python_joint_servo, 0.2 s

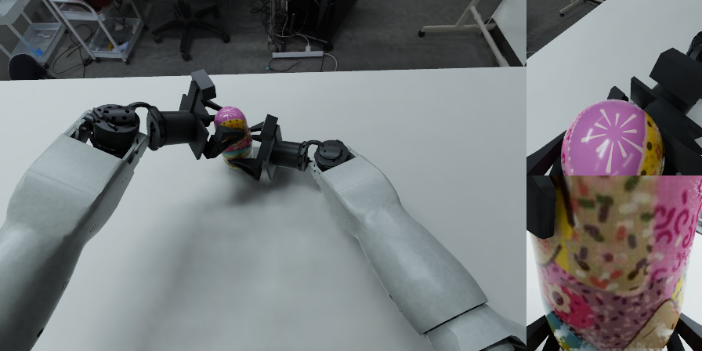R joints -13 -12 28 67 -10 11 52, 577 61 50, 27 95 -14, 96 -27 0, 73. L joints 6 24 -20 -96 4 27 45, 579 64 134, 42 -75 -50, -87 -49 1, 65. Camera 254 -10 559, 44 3 -90, -1 -100 -3
right.servo_j([-0.225, -0.208, 0.485, 1.172, -0.174, 0.195, 0.907])
right.gripper.move(0.073)
left.servo_j([0.112, 0.421, -0.347, -1.672, 0.069, 0.463, 0.792])
left.gripper.move(0.065)

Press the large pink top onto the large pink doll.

right.servo_j([-0.213, -0.224, 0.476, 1.193, -0.181, 0.191, 0.916])
right.gripper.move(0.090)
left.servo_j([0.097, 0.435, -0.330, -1.706, 0.065, 0.486, 0.803])
left.gripper.move(0.090)
